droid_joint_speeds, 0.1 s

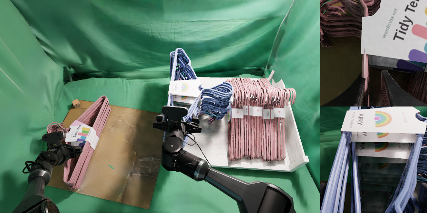R joints 57 109 -92 -64 61 86, 387 -1 245, 86 -9 -50, -11 -99 -1, 100. L joints 32 86 -45 -29 20 47, 318 466 95, 59 14 -80, 22 -98 -1, 15. Camera 2 3 910, 54 8 -84, 3 -100 -8

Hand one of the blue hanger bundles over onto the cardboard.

[0.01, 0.00, -0.01, 0.01, 0.01, -0.02, 0.00, 0.00, -0.01, 0.00, 0.00, 0.01, -0.01, 1.00]
